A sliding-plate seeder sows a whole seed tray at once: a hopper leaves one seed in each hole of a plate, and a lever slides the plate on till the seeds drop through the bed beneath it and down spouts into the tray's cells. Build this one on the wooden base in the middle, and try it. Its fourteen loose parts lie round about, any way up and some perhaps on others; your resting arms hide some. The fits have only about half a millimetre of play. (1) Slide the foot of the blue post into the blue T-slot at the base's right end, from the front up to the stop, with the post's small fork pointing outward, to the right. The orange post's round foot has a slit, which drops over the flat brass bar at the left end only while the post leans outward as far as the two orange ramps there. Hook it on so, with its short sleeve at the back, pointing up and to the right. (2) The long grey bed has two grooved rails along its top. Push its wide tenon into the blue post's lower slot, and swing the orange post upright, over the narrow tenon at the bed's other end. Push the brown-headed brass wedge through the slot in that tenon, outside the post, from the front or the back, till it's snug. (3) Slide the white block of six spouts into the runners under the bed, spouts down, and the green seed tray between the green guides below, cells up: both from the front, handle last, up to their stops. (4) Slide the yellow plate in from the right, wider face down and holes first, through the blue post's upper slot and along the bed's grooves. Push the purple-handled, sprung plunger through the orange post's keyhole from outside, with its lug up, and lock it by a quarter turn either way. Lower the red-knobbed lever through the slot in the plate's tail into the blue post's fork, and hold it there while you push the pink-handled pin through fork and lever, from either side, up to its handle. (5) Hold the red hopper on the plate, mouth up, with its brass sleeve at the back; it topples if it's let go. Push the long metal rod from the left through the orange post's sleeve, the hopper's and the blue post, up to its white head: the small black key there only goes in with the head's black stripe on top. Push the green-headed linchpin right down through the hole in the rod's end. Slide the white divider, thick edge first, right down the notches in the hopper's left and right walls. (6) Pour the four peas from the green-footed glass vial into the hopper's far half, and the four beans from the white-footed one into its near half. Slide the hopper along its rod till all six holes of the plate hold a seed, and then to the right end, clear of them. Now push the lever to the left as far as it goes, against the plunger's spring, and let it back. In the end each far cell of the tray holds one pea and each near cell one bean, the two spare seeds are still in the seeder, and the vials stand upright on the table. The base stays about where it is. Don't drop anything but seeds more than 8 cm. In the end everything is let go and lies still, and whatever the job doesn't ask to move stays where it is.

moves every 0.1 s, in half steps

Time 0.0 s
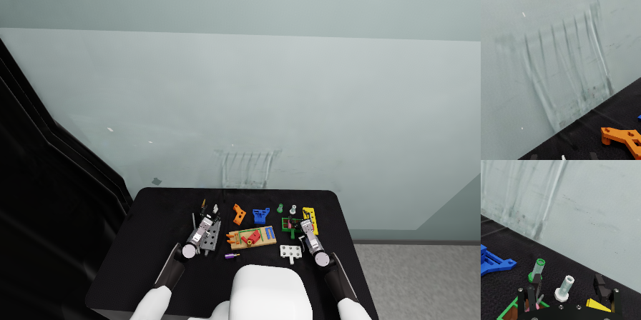C546 R580768419474507596590465527068e613744278 L470770423535510593585537464068e420744287

R504486480488504503500 L498486480486496497500
R508472457477508508500 L496470462470492497500
R509458445475508508500 L497454450468490497500
R507462443475508508500 L497454450467490495500
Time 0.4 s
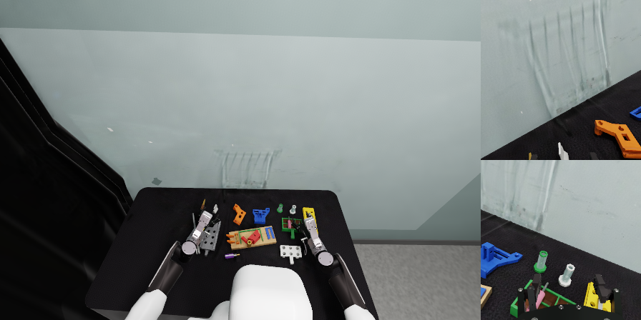C546 R581765412478520595593473527068e617742272 L469766417530526592588529463068e415742283

R507460445475508508500 L497458450467492495500
R507460445473508509500 L496454452467492495500
R509458447475508508500 L496454452467490495500
R509458447475508508500 L496452454470490497500
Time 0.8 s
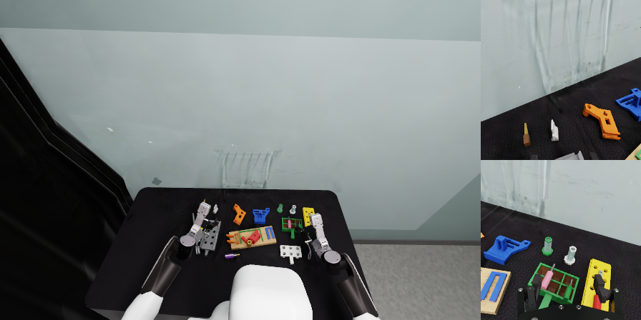C546 R583757400482540590596487525068e621738265 L467759405525551582592514464068e413741282

R511460447475508508500 L498450456469490495500
R509456449475508508500 L498448458469490495500
R511456449475510508500 L500446458469490493500e489478549
R509454451477510510500 L500446460471490493500e445434559
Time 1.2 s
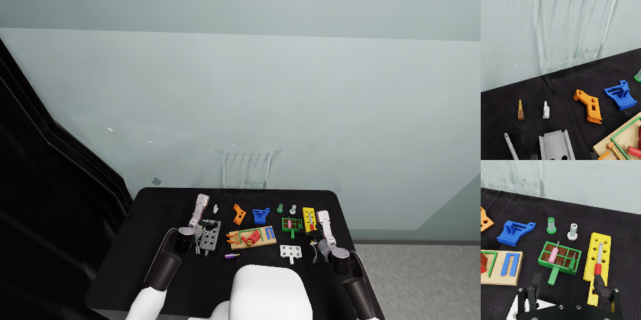C546 R585752390485555582598496521068e621739264 L468752397523565572594503467068e418743287

R504466476489506507500e493506511 L489468469478492500500e446438543
R502480498e509494507 L488480479484496503500e465458529
R502496502 L489488493494498505500e483478514
L496494500
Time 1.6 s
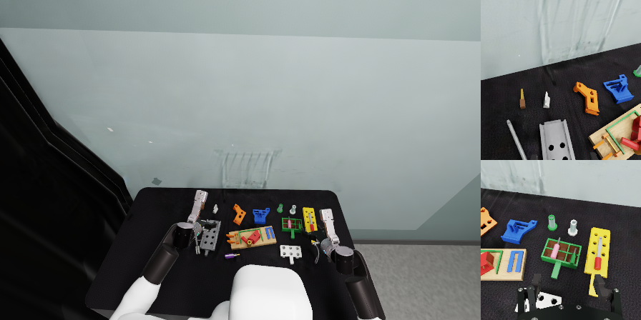C546 R585748387485559579598501518068e620740265 L467748393521572566596500470068e411735292

hold
hold
hold
L512508501498516504492
L524514500499532508492
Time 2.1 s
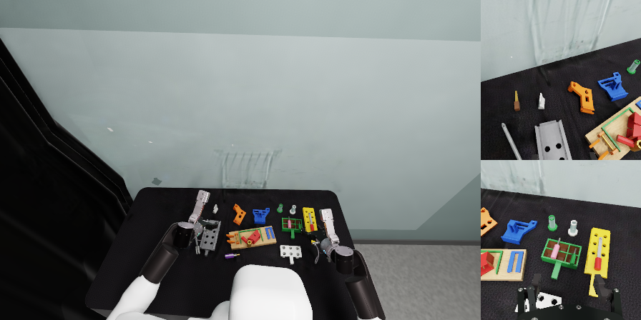C546 R585748387485559580598500518068e620740265 L469749393525572564593501463064e408732293

L518518502497536512487e443420517
L520520502497534510491e450414523
L513518507497534512486
L516518504497536512491
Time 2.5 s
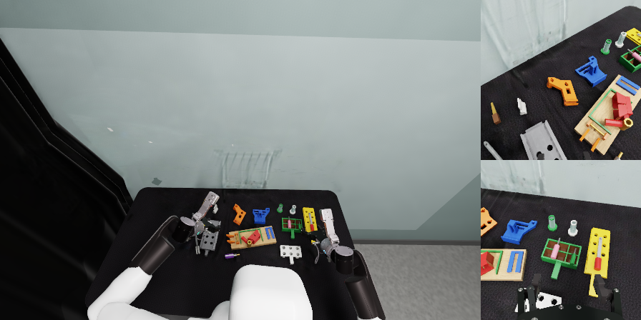C546 R585748387485559579598500518068e620740265 L475753393536576554579506439049e400718298

L519514506499536510487
L520516504499536510491e491446533
L521516506497536510486e497452536
L519514506499536512491
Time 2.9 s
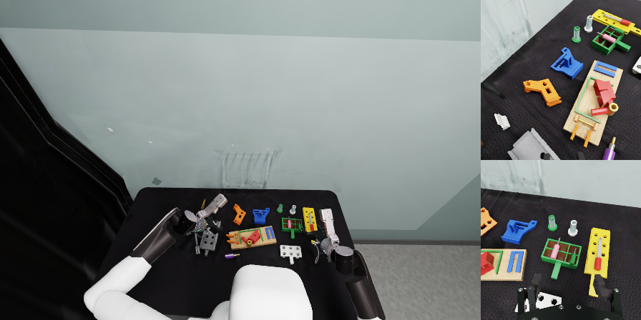C546 R585748387485559579598500518068e620740265 L480757393544579542559509420033e400709304

L521514508499534510494
L527516506497536508500
L527516506497536508500
L527514506499536510500
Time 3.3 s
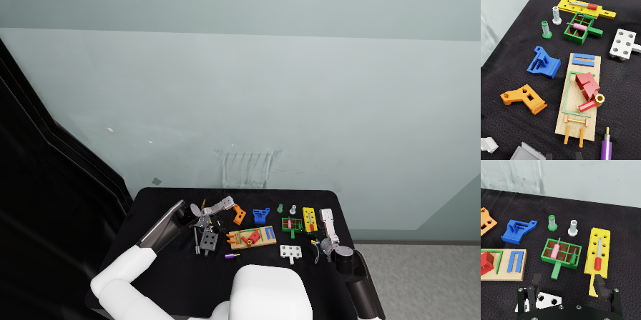C546 R585748387485559579598500518068e620740265 L485760393548583528536511407030e403705312

L529514505499538510500
L529514505499538508500
L527516506497536508500
L527518506497536510500
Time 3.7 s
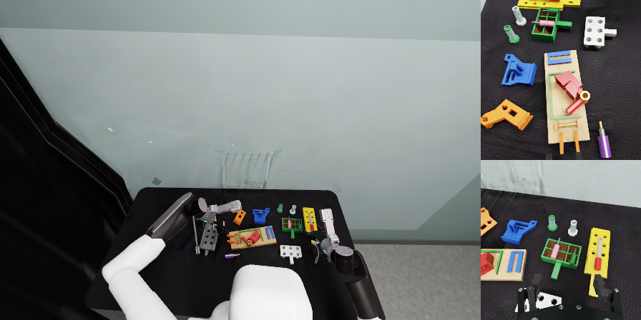C546 R585748387485559579598500518068e620740265 L491764393548587513508510401030e410703321

L529516505499536510500
L529516505499536508500
L526516504497536508500
L526518504497538510500
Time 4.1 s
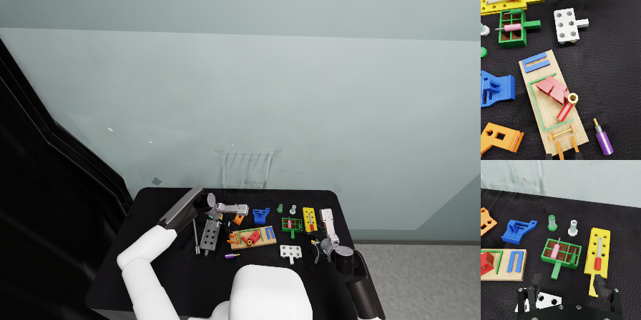C546 R585748387485559579598500518068e620740265 L496767393544590499481508402030e419701330

L529516505499538510500e560472545
L529516505499536510500e562468544
L523516506499536510500
L524518504497538510500
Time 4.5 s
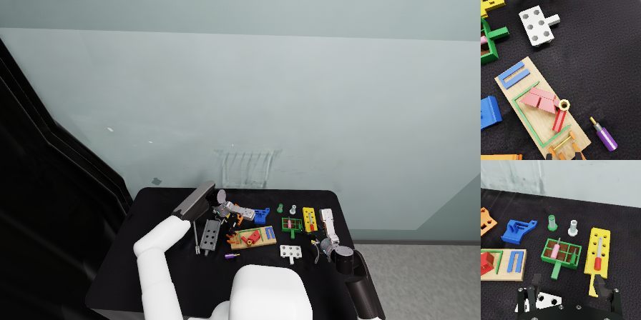C546 R585748387485559579598500518068e620740265 L501771393536592487455505411030e432697337

L524522504497538510500
L528520503497536510500e589470532
L524522504499530508500e585468524
L515520509503524510500
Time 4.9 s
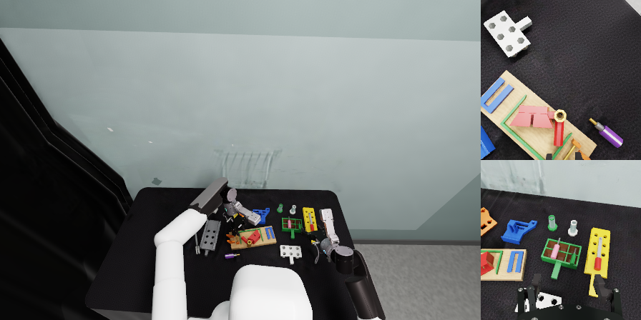C546 R585748387485559579598500518068e620740265 L507775393527594477435500424030e448694343

L511520505501518508500
L510518501498510504500
L502516502
L502514500
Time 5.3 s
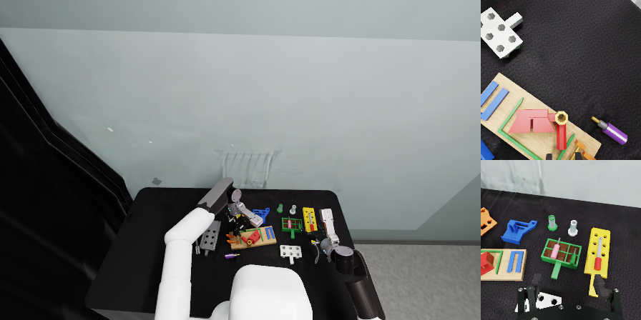C546 R585748387485559579598500518068e620740265 L508778394523594476430499429030e455693344

L504516498
L504518498e510492501
L502518498e510490501
L494508503
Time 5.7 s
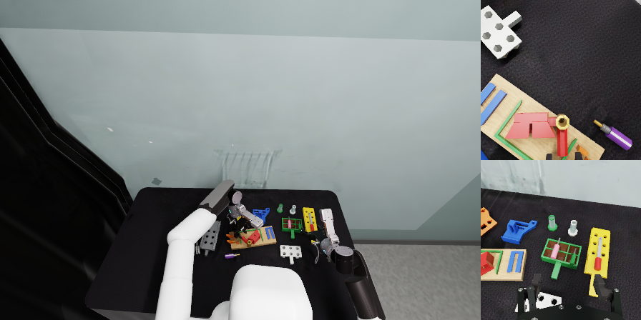C546 R585748387485559579598500518068e620740265 L509781393523594475430498429030e457693344

hold
hold
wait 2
L508514495
L511526491
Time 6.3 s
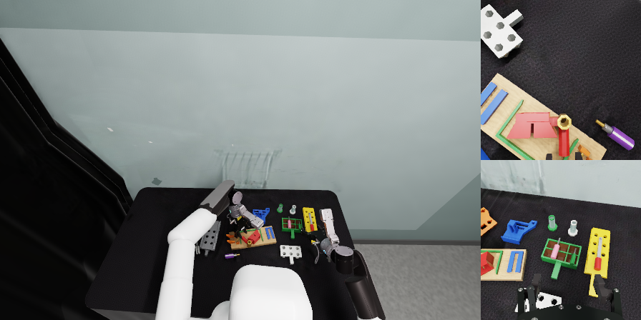C546 R585748387485559579598500518068e620740265 L510782393523594476430499428030e458693344

L509532487
L507528487
L505522491
L501520494
